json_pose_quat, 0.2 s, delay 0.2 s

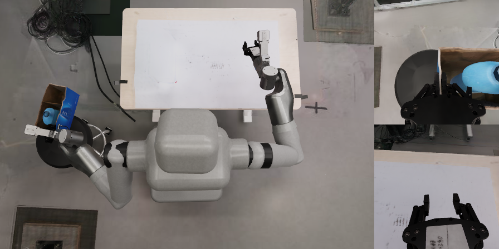R 512 -295 213, 83 11 -55, 14 -99 1, 41. L 108 678 95, 14 78 -61, 99 -17 1, 4. Camera -10 7 1323, 13 -1 -99, 1 -100 1
{"right": {"position": [0.512, -0.295, 0.213], "rotation": [0.029, -0.877, -0.062, -0.476], "gripper": 0.041}, "left": {"position": [0.108, 0.678, 0.095], "rotation": [0.282, -0.684, -0.581, -0.339], "gripper": 0.004}}

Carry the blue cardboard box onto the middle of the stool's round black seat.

{"right": {"position": [0.512, -0.295, 0.214], "rotation": [0.029, -0.877, -0.063, -0.476], "gripper": 0.042}, "left": {"position": [0.049, 0.694, 0.065], "rotation": [0.299, -0.655, -0.617, -0.318], "gripper": 0.000}}
